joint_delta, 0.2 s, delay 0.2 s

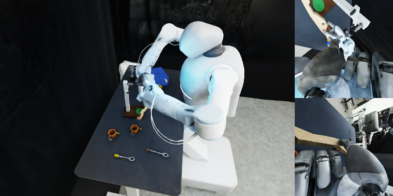R joints 116 -14 -58 82 4 25 -11, 379 -3 110, -70 55 -45, -47 13 88, 11, tips -49 -84 194, -46 -101 194, -27 -76 98, -7 -80 92, 11 -87 83. L joints 101 -72 -14 117 -135 -32 6, 421 78 320, 55 -57 -61, 19 -63 76, 71, tips -58 57 200, -58 140 200, -22 76 100, -3 78 94, 16 85 83. Camera 309 932 973, 7 -74 -67, -100 -10 0

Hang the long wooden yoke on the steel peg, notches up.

R574467543606395387444489t500500500i500500500 L500500500500501500500503t500500500i500500500
